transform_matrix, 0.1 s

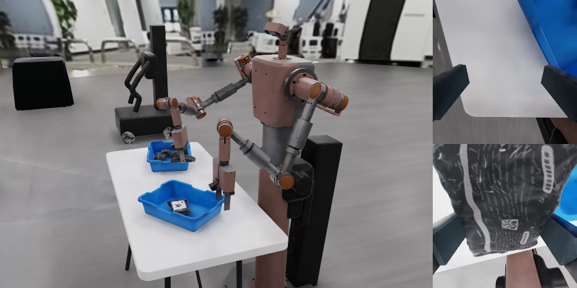R 457 -136 109, -13 11 -98, -47 -88 -4, 66. L 458 416 135, 3 0 -100, 1 -100 0, 78. Camera 943 1677 868, -32 -88 -34, -94 34 0
right matrix: 0.874 -0.467 -0.133 0.457 -0.455 -0.884 0.112 -0.136 -0.169 -0.037 -0.985 0.109; gripper: 0.066
left matrix: 1.000 0.007 0.028 0.458 0.007 -1.000 0.003 0.416 0.028 -0.002 -1.000 0.135; gripper: 0.078

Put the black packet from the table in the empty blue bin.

right matrix: 0.896 -0.420 -0.140 0.466 -0.409 -0.907 0.104 -0.167 -0.171 -0.036 -0.985 0.117; gripper: 0.025
left matrix: 1.000 0.007 0.029 0.458 0.007 -1.000 0.002 0.416 0.029 -0.002 -1.000 0.135; gripper: 0.077
